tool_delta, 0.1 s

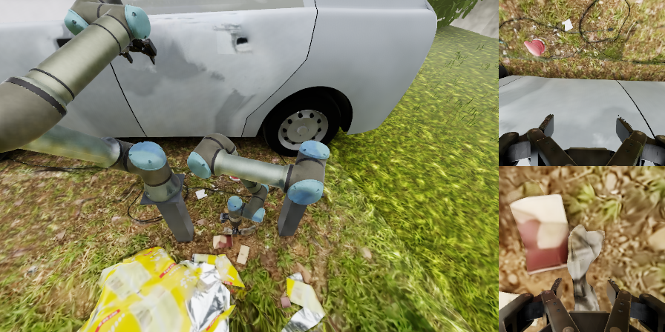R -45 1197 552, 0 100 0, 5 0 100, 66. L -446 348 911, -3 89 45, -100 0 -7, 88. Camera 1248, 2 74 67, 100 -3 0

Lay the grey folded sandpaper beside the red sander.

R500500489500500500499
